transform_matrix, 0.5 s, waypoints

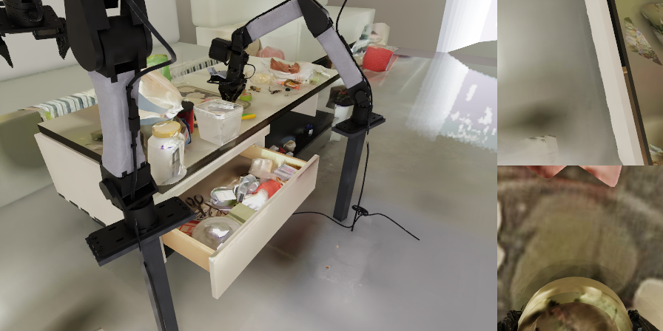R 404 -135 26, 22 9 -97, 35 -94 0, 45. L 278 451 304, 48 2 -88, 3 -100 -1, 94. Camera -516 546 458, 65 -55 -53, -65 -76 0
right matrix: 0.908 0.355 0.225 0.404 0.344 -0.935 0.085 -0.135 0.240 0.000 -0.971 0.026; gripper: 0.045
left matrix: 0.878 0.030 0.477 0.278 0.023 -1.000 0.020 0.451 0.477 -0.006 -0.879 0.304; gripper: 0.094

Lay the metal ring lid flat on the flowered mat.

right matrix: 0.906 0.355 0.231 0.405 0.343 -0.935 0.090 -0.134 0.248 -0.002 -0.969 0.026; gripper: 0.036
left matrix: 0.878 0.029 0.477 0.278 0.023 -1.000 0.019 0.451 0.478 -0.006 -0.878 0.304
